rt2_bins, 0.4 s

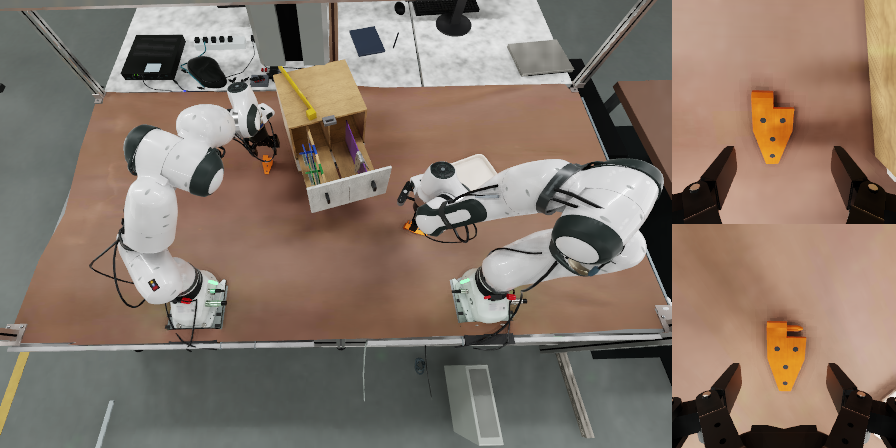R 241 -302 68, 0 0 -100, 88 -48 0, 77. L 569 305 75, -2 -6 -100, 2 -100 6, 78. Camera -274 -8 1192, 41 1 -91, -1 -100 -2

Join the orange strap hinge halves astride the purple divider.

0 128 128 128 128 128 128 30 128 128 128 127 127 127 30
